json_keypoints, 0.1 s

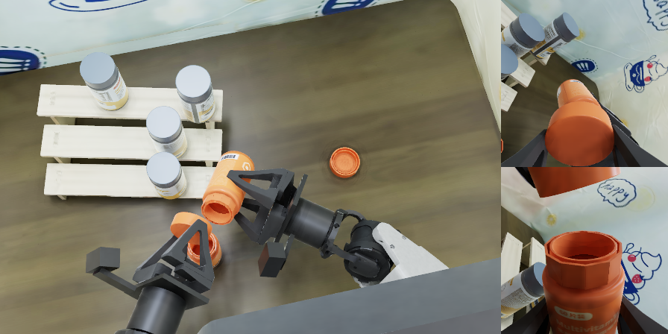R 382 52 223, 56 83 7, 42 -35 84, 50. L 320 117 272, 84 -45 -30, -3 -58 81, 51. Camera 160 68 1065, 28 -6 -96, -19 -98 0
{"right": {"points": [315.0, -47.1, 214.8, 367.4, 64.4, 193.7, 396.6, 39.8, 252.6]}, "left": {"points": [218.7, 171.4, 307.7, 318.6, 96.4, 301.1, 320.6, 137.6, 243.5]}}

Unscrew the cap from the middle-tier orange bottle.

{"right": {"points": [277.2, -57.5, 170.9, 327.7, 54.0, 156.5, 363.7, 27.9, 191.1]}, "left": {"points": [216.5, 172.1, 307.2, 317.3, 102.0, 295.9, 318.7, 134.1, 249.6]}}
